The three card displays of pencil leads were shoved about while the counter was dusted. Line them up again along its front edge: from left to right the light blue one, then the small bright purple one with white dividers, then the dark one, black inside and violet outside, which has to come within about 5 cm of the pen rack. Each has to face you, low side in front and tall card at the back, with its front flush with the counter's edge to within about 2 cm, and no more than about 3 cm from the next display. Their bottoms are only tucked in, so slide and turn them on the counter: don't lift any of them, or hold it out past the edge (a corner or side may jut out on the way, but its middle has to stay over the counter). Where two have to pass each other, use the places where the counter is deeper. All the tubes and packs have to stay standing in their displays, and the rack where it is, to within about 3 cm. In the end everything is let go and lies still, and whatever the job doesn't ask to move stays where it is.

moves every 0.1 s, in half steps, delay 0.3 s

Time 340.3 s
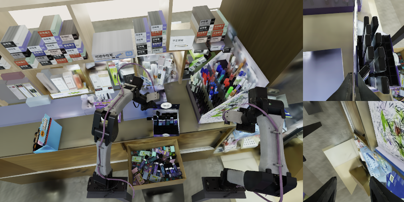C556 R599686338503598521525479594040 L501716384571570497500496400002

L512506499502510493500
L512506499502508493500
L512506499501506494500
L512506499500506493500
L512504499501504494500
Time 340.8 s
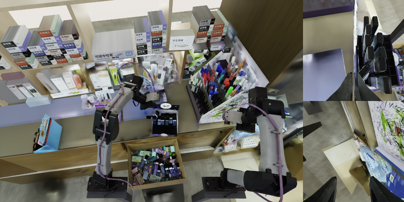C556 R599686338503598521525479594040 L500716385571570495493499400002

L510504500
L512502499
L512502499
L512502499
L510502500
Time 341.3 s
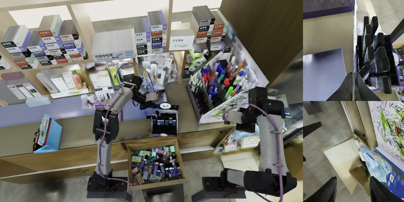C556 R599686338503598521525479594040 L500716385572569494493499400002

L510502500
L510502500
L509502498
L509502498
L509502498
L509502498500502497529
L509502498500502497529
L506498501500502497519
L491486512
L486480518506496498500
L486480515507496500500
L491472514507496500510
